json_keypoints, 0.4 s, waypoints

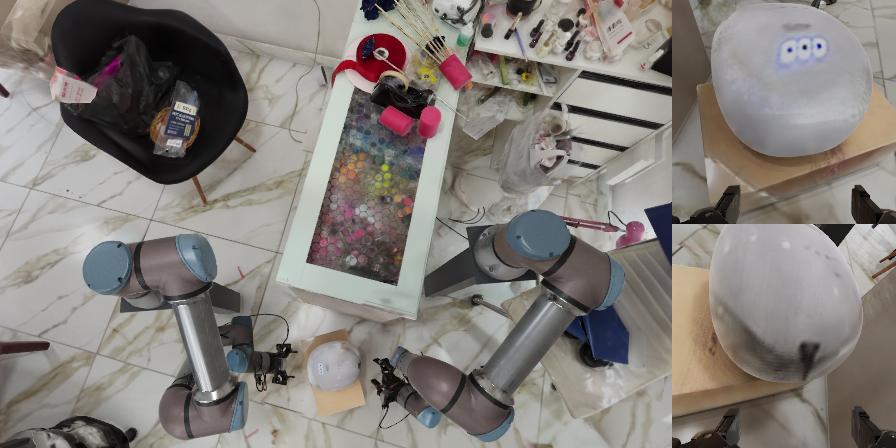R -323 -145 199, 48 52 -70, 87 -17 47, 88. L -279 169 203, -13 -56 -81, -99 16 5, 88. Camera -182 -13 1858, 27 -2 -96, -8 -100 -1
{"right": {"points": [-380.4, -207.9, 283.4, -369.5, -136.2, 173.7, -276.1, -154.4, 223.8]}, "left": {"points": [-263.4, 236.7, 301.2, -332.5, 177.6, 206.2, -226.5, 160.3, 200.7]}}

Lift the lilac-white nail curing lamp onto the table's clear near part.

{"right": {"points": [-370.1, -190.5, 264.9, -359.9, -119.3, 154.8, -266.2, -137.3, 204.4]}, "left": {"points": [-266.5, 219.9, 278.9, -336.1, 161.3, 183.9, -230.1, 143.4, 178.3]}}
